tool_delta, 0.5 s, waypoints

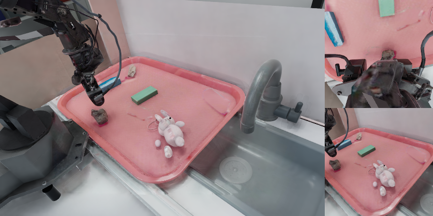R -195 241 377, 0 100 1, 50 1 -86, 44. Camera 316, -10 64 76, 99 16 0

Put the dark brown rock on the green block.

R490520509499499506501
